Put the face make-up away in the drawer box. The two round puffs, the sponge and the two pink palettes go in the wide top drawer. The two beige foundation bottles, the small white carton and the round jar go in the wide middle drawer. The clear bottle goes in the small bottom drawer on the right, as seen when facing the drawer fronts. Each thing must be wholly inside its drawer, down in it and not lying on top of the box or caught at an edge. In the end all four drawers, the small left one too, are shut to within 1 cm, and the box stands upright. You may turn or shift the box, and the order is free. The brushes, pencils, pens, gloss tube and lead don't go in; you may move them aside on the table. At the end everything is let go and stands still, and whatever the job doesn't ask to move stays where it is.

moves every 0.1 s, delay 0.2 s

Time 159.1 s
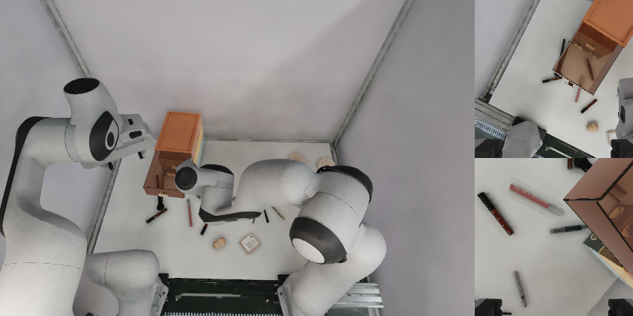C556 R479739380506592538453469583076e556627306 L428675364501600499585500552077e428639246

R592516495491553524500 L558571508501465501500
R591516495491553523500 L558571506501465501500
R590516492491554521500 L557571503501465501500
R589516490490554519500 L557571501500465501500
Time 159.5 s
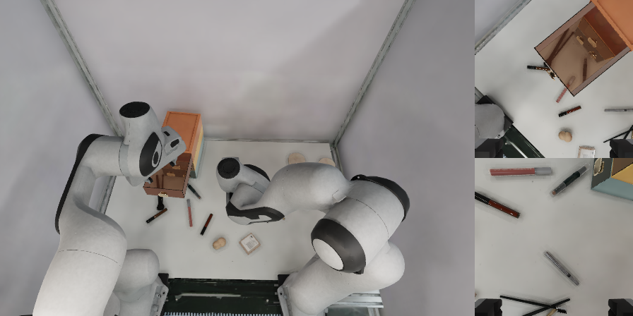C556 R505744380503597526504474597076e566625300 L446693366501600499567500575077e433640247

R588515485489555516500 L556571498500465501500
R586515483488555514500 L556571496500465501500
R585515480487555511500 L555572493500465501500
R585516479486555509500 L555572490500465501500
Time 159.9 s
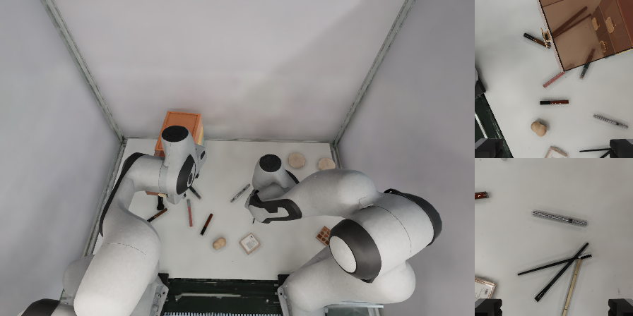C556 R533750378498599512560491579076e575624294 L467713365501600500537500593077e439639250

R584519477486555507500 L555571487500466501500
R584522476486555506500 L556571484499466500500
R582526473487553504500 L556570480499466499500
R581530472487552502500 L558568478499466499500
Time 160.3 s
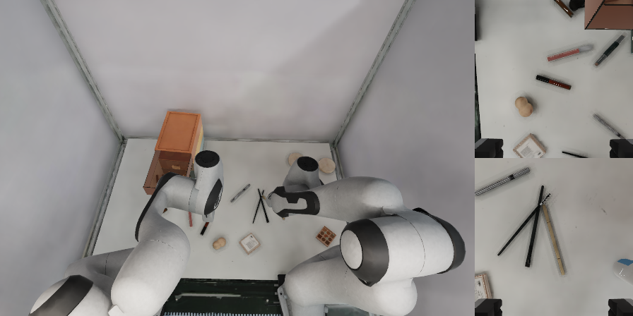C556 R560756371493600499594507533076e581625289 L485734359499600501503499600077e446638255

R581535470486551499500 L559566475498467498500
R582539469485551498500 L559565473498467498500
R577540470485546496500 L555564474498469498500
R574540474485542495500 L550565476499471499500
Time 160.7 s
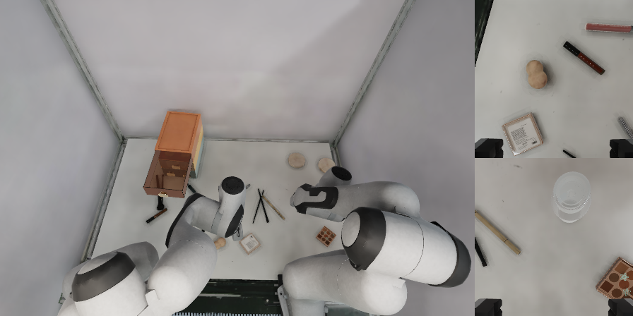C556 R584763361485599491597512477076e582625291 L503755350499600501470498595077e455640263

R557546481488531494500 L537565484500476501500
R542553486490521493500 L526568492502481502500
R528551491492510493500 L512559502503488503500
R519546494493502493500 L503550509503493503500
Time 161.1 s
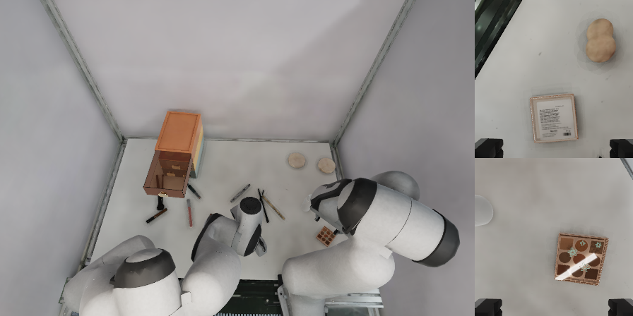C556 R602775352478597487575508434076e581627308 L521774338503600497444504583077e469648265

R516532498495498494500 L498533513503496503500
R514520502497496496500 L498521513502498502500
R514511504499497497500 L498513512
R513506506501497497500 L497510509
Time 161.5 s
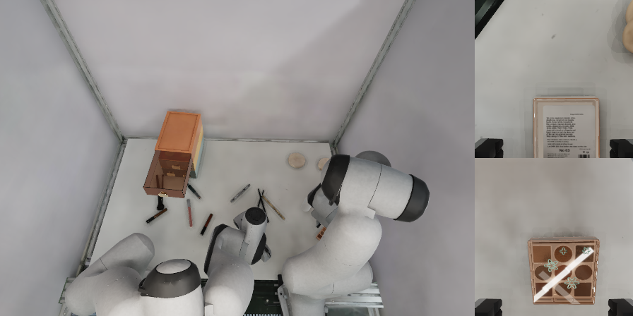C556 R603784349480596482572502431076e579631324 L522783338501600499440502580077e476656263

R512505506501497497500 L496510508
R511505505501497497500 L495510507
R509505504501498498500 L496509507
R507504502 L497506506
